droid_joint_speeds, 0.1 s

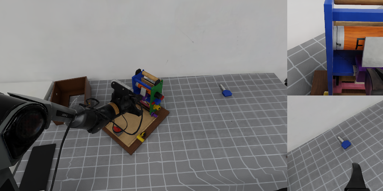R joints 7 48 -45 -27 40 54, 274 -325 315, 81 -18 -56, -39 -87 -29, 40. L joints -20 116 -47 29 -44 -16, 426 71 110, 69 -62 -39, -67 -74 -1, 0. Camera 11 38 597, 66 2 -75, 0 -100 -3

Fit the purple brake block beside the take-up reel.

[0.00, 0.00, 0.00, 0.00, 0.00, 0.00, 0.59, -0.01, 0.03, -0.07, 0.00, 0.04, -0.02, 1.00]
